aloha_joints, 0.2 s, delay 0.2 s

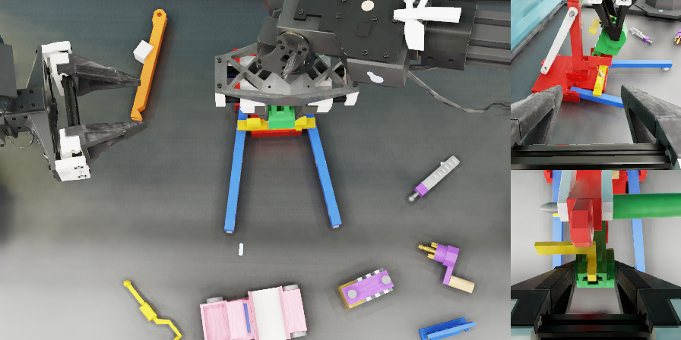R joints -10 18 -3 1 74 72, 112 -24 127, -2 4 -100, 5 -100 -4, 29. L joints 26 -9 76 14 -58 -5, 105 146 156, 23 -96 -17, -97 -24 2, 50. Camera -149 -10 780, 27 2 -96, 3 -100 -1
[0.451, -0.162, 1.327, 0.249, -1.015, -0.096, 0.89, -0.170, 0.306, -0.045, 0.023, 1.289, 1.256, 0.52]

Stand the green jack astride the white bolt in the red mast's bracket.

[0.451, -0.162, 1.327, 0.249, -1.015, -0.096, 0.91, -0.174, 0.314, -0.051, 0.024, 1.290, 1.252, 0.00]
